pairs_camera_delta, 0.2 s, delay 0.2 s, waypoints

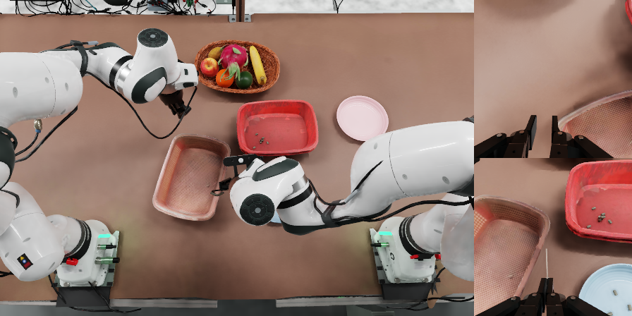R 1 65 942, -11 -13 98, 99 -14 9, 4. L -205 -155 1018, -1 36 93, 81 55 -21, 22. Camera 1049, 0 -35 -94

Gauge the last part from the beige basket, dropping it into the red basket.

R: position x=-68 y=-2 z=+13 rotation rx=-14.9 ry=+2.5 rz=+15.6 grip=-4 | L: position x=-67 y=+4 z=-8 rotation rx=+1.2 ry=-2.3 rz=-7.4 grip=-1
